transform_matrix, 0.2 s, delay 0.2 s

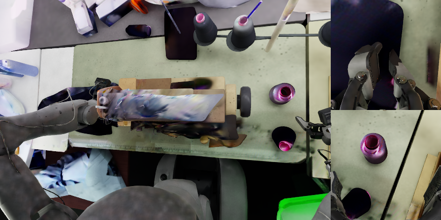R 350 -452 195, 76 30 -58, 36 -93 0, 121. L 402 352 21, 31 -5 -95, -16 -99 0, 9. Camera 305 -196 947, 5 30 -95, 2 -95 -30
right matrix: 0.541 0.361 0.760 0.350 0.206 -0.933 0.296 -0.452 0.815 -0.003 -0.579 0.195; gripper: 0.121
left matrix: 0.936 -0.157 0.314 0.402 -0.150 -0.988 -0.047 0.352 0.318 -0.003 -0.948 0.021; gripper: 0.009

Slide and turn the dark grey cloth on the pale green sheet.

left matrix: 0.917 -0.265 0.298 0.372 -0.250 -0.964 -0.090 0.352 0.311 0.008 -0.950 0.021; gripper: 0.000
